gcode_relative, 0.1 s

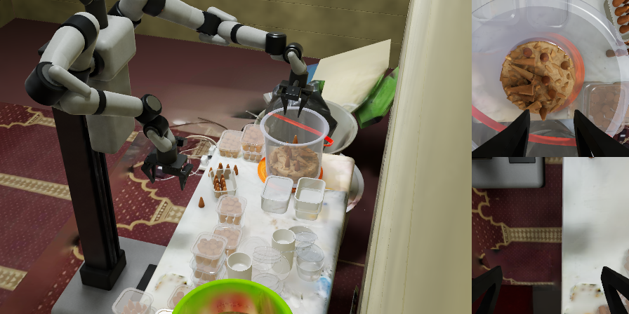R 267 -215 167, -4 -1 -100, 100 -1 -4, 89. L 552 138 246, -6 -25 -97, -100 -4 7, 39. Camera 846 -1446 1274, -23 76 -60, 96 29 0

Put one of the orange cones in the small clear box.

T2 G91 G1 X0.3 Y1.2 Z-12.3 A0.8 B-0.1 C-1.1 S31.4
